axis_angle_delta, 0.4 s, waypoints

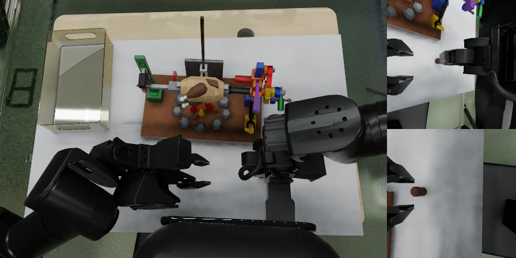R 270 -100 72, 1 2 -100, 0 100 2, 35. L 250 34 118, 0 -72 -69, -100 0 0, 33. Camera 137 8 821, 29 6 -96, 1 -100 -6

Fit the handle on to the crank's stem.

right position: -0.6 -0.3 -4.0; rotation: -0.93 0.28 0.23 1.4; gripper: 3.6
left position: 0.0 0.0 0.1; rotation: 0.12 -0.78 -0.61 0.2; gripper: 3.4
